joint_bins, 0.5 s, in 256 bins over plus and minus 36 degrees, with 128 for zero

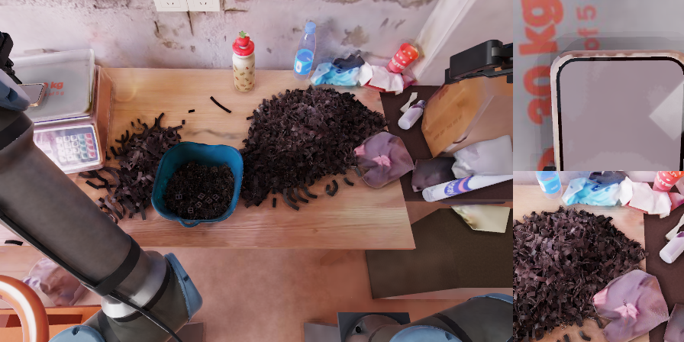R joints -72 -55 -110 -77 84 14, 384 -321 433, 48 2 -88, 3 -100 0, 87. L joints -47 -122 -79 -67 91 128, 601 647 129, 0 0 -100, -100 -8 0, 76. Camera 75 1 750, 44 -1 -90, 0 -100 1

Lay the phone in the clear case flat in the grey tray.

128 128 128 128 128 128 255 128 127 127 130 128 128 103
